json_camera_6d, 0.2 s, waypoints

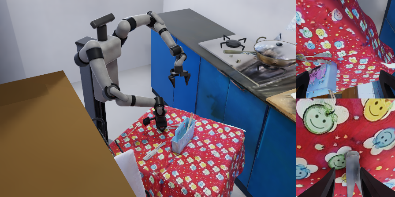R 88 191 1953, 12 71 70, -10 -69 72, 33. L 218 -90 2070, 13 96 24, 93 -20 30, 89. Camera 1278, 0 -83 -56
{"right": {"position": [0.088, 0.191, 1.953], "rotation": [-0.988, 0.154, 0.009, -0.101, -0.691, 0.715], "gripper": 0.033}, "left": {"position": [0.218, -0.090, 2.070], "rotation": [-0.333, -0.185, 0.925, 0.933, -0.204, 0.295], "gripper": 0.089}}

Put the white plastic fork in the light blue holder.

{"right": {"position": [0.088, 0.191, 1.953], "rotation": [-0.989, 0.149, 0.008, -0.099, -0.696, 0.711], "gripper": 0.020}, "left": {"position": [0.218, -0.091, 2.069], "rotation": [-0.329, -0.186, 0.926, 0.935, -0.204, 0.291], "gripper": 0.089}}
